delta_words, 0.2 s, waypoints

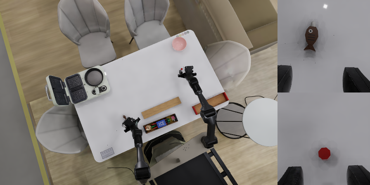R 383 1438 397, -10 78 62, 99 3 11, 40. L -83 1406 -35, -31 87 39, 76 -2 65, 45. Camera 1497, -1 99 15, 100 1 0

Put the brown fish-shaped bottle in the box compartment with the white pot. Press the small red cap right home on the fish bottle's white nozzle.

R right 2 up 13 away 5 tipaway 3 ccw 1 tipright 2 close 1 L left 13 down 10 away 4 cw 1 tipleft 2 open 1
